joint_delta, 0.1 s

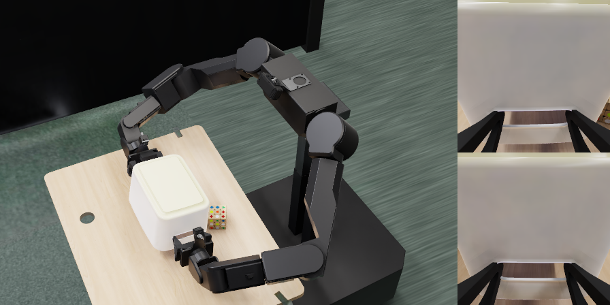R joints -46 40 50 -71 -27 66 -24, 561 -127 115, 2 100 -9, 99 -1 14, 70. L joints 51 -40 -59 67 23 -66 33, 566 127 107, -3 -99 -11, -99 4 -13, 70. Torso joints 157. Base. Camera 1049 1300 1799, -33 -61 -73, -88 47 0

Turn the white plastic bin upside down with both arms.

R495488529543456518565502 L506515477457540473437501 B500500500
